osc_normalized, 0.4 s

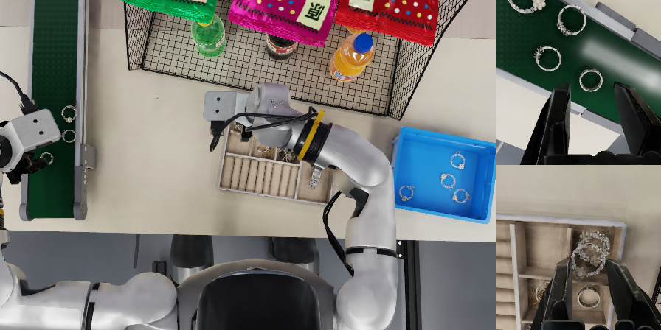R 297 12 35, -1 20 -98, 99 -10 -3, 26. L 229 361 116, 8 -13 -99, -87 -49 0, 32. Camera 142 14 866, 9 -1 -100, 0 -100 0

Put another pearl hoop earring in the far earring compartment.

[-0.005, 0.003, 0.001, 0.004, -0.004, -0.007, 0.62, 0.001, -0.002, -0.002, 0.000, 0.000, 0.000, 0.23]
